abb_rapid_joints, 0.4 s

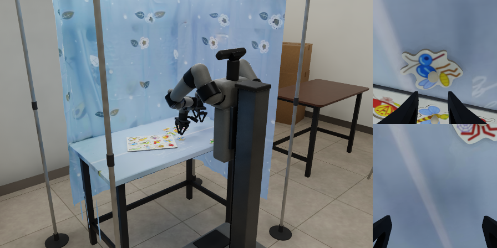R joints -40 42 -42 -89 -25 46 -78, 514 -269 81, 0 0 -100, 94 -33 0, 88. L joints -50 -4 -74 -69 -34 58 -79, 462 -63 45, 3 17 -99, -98 17 0, 28. Camera -1060 1173 820, 72 -61 -34, -65 -76 0
T_ROB_R: MoveAbsJ [-40.4,42.3,-42.4,-89.2,-24.6,45.7,-77.9], vmax, fine, tool0;
T_ROB_R: g_MoveTo 88.0;
T_ROB_L: MoveAbsJ [-49.9,-4.2,-74.3,-69.2,-34.4,57.5,-78.8], vmax, fine, tool0;
T_ROB_L: g_MoveTo 28.0;

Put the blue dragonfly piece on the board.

T_ROB_R: MoveAbsJ [-40.1,42.5,-42.7,-89.9,-24.7,46.2,-77.4], vmax, fine, tool0;
T_ROB_R: g_MoveTo 89.6;
T_ROB_L: MoveAbsJ [-48.9,-4.0,-74.2,-69.3,-34.6,56.9,-77.5], vmax, fine, tool0;
T_ROB_L: g_MoveTo 29.2;
